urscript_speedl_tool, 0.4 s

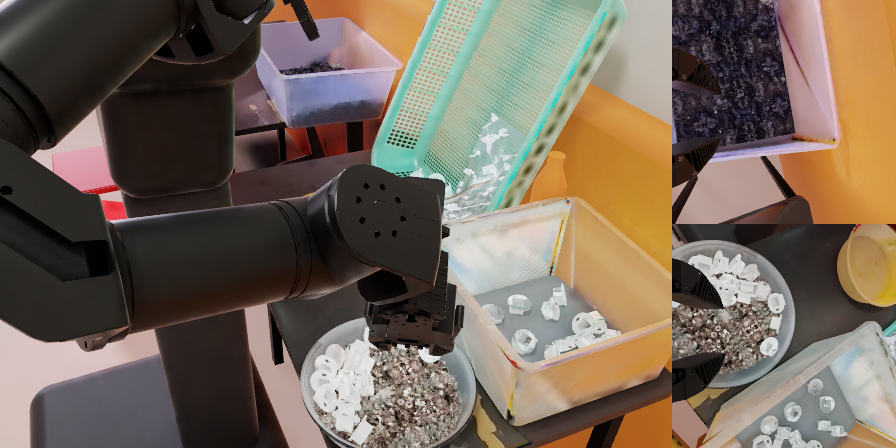R 89 549 522, 8 88 46, 99 0 -16, 45. L -57 485 1466, 42 91 6, 13 0 -99, 44. Camera 686, 0 58 81, 100 0 0

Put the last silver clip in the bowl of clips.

halt
